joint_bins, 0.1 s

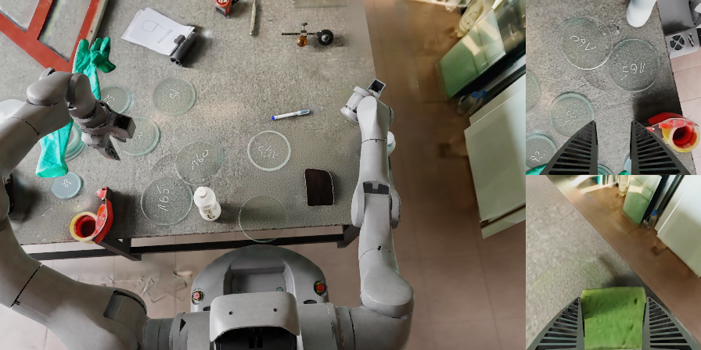R joints -8 -10 3 -47 49 -51 -51, 685 -400 29, 35 -30 -89, -62 -78 2, 84. L joints -80 51 153 -90 -29 3 -63, 513 372 237, 0 0 -100, -97 25 0, 47. Camera 27 -13 1366, 32 -1 -95, -5 -100 0

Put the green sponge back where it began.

129 128 127 131 127 130 130 106 128 128 128 128 128 128 128 100
